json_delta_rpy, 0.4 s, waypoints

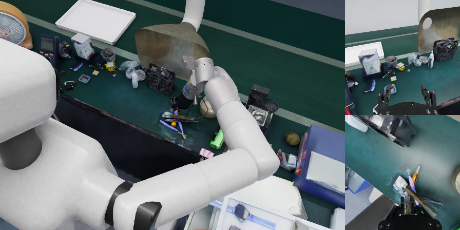R 445 -110 92, -3 35 -94, 48 -81 -32, 12. L 362 329 139, 93 -26 -27, -28 -96 -3, 70. Camera -62 -342 966, 46 23 -86, 43 -90 -1

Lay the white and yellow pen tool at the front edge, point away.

{"right": {"position": {"x": -22.9, "y": 33.0, "z": 4.3}, "rotation": {"roll": -1.3, "pitch": -7.9, "yaw": 38.9}, "grip": 0.09}}
